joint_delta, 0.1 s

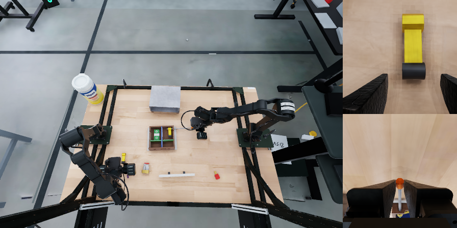R joints -12 93 41 -9 -6 -14, 55 -122 30, -2 49 -87, -100 -6 -1, 12. L joints -57 115 68 -71 -15 -156, -178 302 31, 49 3 -87, 7 -100 0, 41. Camera -243 14 920, 40 1 -92, 2 -100 0

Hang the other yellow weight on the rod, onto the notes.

R500500500500500500488 L507500470534497507501
